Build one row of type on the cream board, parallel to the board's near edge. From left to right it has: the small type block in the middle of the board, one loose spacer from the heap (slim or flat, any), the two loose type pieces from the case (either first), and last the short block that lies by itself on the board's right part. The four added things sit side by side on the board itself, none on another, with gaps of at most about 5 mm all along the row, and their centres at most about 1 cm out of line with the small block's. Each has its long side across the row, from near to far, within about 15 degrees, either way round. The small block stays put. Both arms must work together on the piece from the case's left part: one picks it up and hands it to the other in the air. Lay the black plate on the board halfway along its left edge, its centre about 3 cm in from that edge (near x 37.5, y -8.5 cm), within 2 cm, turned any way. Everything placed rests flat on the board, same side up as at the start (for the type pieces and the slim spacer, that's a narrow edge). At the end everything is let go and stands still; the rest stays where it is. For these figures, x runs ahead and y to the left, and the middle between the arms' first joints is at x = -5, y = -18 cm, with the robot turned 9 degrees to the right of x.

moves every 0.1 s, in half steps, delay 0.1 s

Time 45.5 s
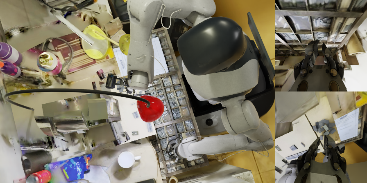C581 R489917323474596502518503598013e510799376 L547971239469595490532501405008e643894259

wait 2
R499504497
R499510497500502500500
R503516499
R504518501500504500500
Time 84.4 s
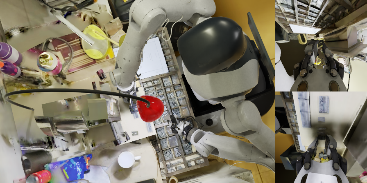C581 R494920308511596474406502467022e512799369 L542936284437559550430485430010e654869237

hold
R501502496
R503502492
R505500485
R509500480
R510500476
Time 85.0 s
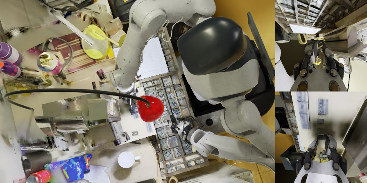C581 R493920307511596474406502467022e512799368 L542936284437559550430485430010e654869237

R509500473
R510500472
R511500474
R508500484e491510501
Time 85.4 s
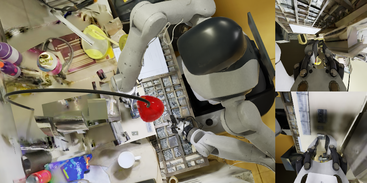C581 R495920302511596474406502467022e513800365 L542936284437559550430485430010e654869237

R507500485e490510505
R507500485
R507500485
R506500489
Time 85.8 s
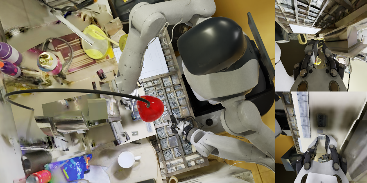C581 R496920299511596474406502467022e512802365 L542936284437559550430485430010e654869237

R506500489
R506500489
R506500489
R505500491e492508506
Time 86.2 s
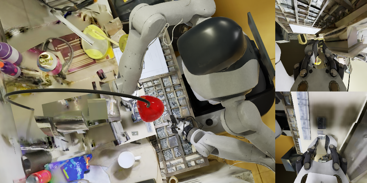C581 R496921297511596474406502467022e512803364 L542936284437559550430485430010e654869237

R504500493e491508508
R506498496
R503498497
hold
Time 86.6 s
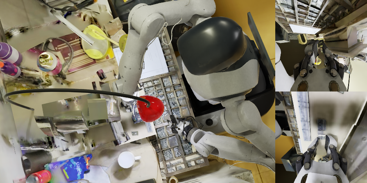C581 R496921296511596474406502466022e511803364 L542936284437559550430485430010e654869237

hold
R503500499501500498514
R500500500500500500509
R500500500500500500505
hold
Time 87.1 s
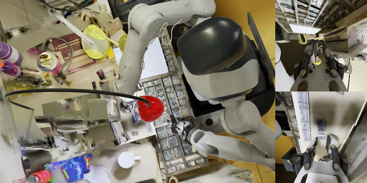C581 R496921296511596474406502467031e511804365 L542936284437559550430485430010e654869237

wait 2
R500494500
R500488500
R506476506
R513466513497502503500
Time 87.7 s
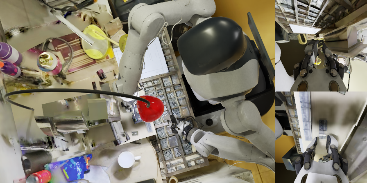C581 R498919297512596475406503466031e511802365 L542936284437559550430485430010e654869237

R525462521494502506500
R533460528494502506500
R524472523e506474538
R509482509e497492527
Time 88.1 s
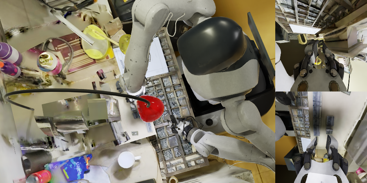C581 R503914301509596473406500467031e514796370 L542936284437559550430485430010e654869237

R503490503
R505492504
R503492503
R499492502
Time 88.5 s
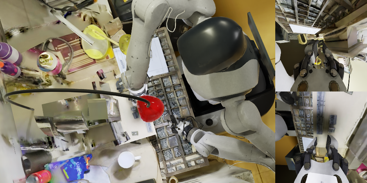C581 R505912303509596472406499467031e514794374 L542936284437559550430485430010e654869237

R498494499
R496496499
R496496499
R496496499
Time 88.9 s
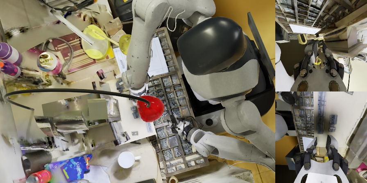C581 R505911303509596472406499467031e514794374 L542936284437559550430485430010e654869237

R496498499
hold
hold
hold
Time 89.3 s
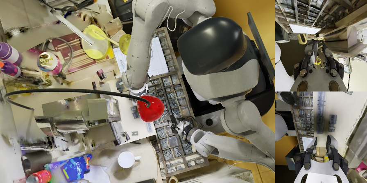C581 R505911303509596472405499467031e515794374 L542936284437559550430485430010e654869237

hold
hold
hold
hold
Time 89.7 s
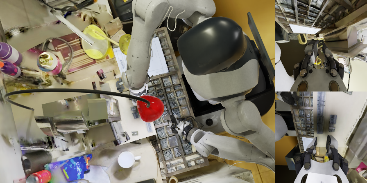C581 R505911303509596472405499467031e515794374 L542936284437559550430485430010e654869237

hold
hold
hold
hold
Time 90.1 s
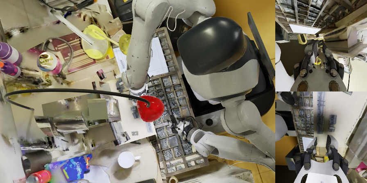C581 R505911303509596472405499467031e515794374 L542936284437559550430485430010e654869237

done
